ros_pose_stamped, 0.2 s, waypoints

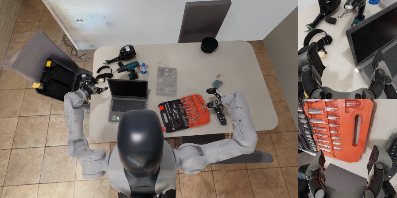R 358 -520 105, 7 35 -93, 22 -92 -33, 90. L 542 298 221, 67 -59 -46, -66 -75 1, 98. Camera 55 -39 1241, 32 -1 -95, -5 -100 -1
right_pose: {position: {x: 0.3584, y: -0.5198, z: 0.1050}, orientation: {x: -0.978, y: -0.102, z: -0.055, w: 0.173}}
right_gripper: {position: 0.0896}
left_pose: {position: {x: 0.5420, y: 0.2976, z: 0.2214}, orientation: {x: 0.800, y: -0.296, z: 0.487, w: 0.186}}
left_gripper: {position: 0.0978}

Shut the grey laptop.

right_pose: {position: {x: 0.3571, y: -0.5208, z: 0.0930}, orientation: {x: -0.978, y: -0.104, z: -0.049, w: 0.172}}
right_gripper: {position: 0.0872}
left_pose: {position: {x: 0.5551, y: 0.2912, z: 0.2139}, orientation: {x: 0.789, y: -0.316, z: 0.487, w: 0.202}}
left_gripper: {position: 0.0963}
